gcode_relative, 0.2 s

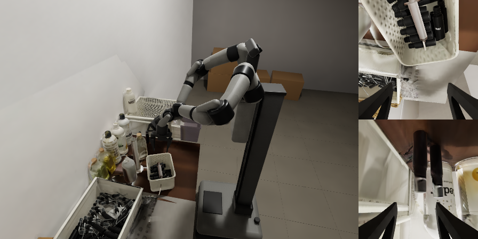R 546 -23 128, 69 -19 -70, 26 96 0, 45. L 409 274 221, 4 35 -94, -100 -4 -6, 64. Camera 194 1086 982, 12 -82 -56, -99 -14 0

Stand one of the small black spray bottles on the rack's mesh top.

T1 G91 G1 X4.2 Y-1.8 Z-9.8 A0.0 B0.0 C0.0 S46.2
T2 G91 G1 X0.0 Y0.0 Z0.0 A0.0 B0.0 C0.0 S65.3
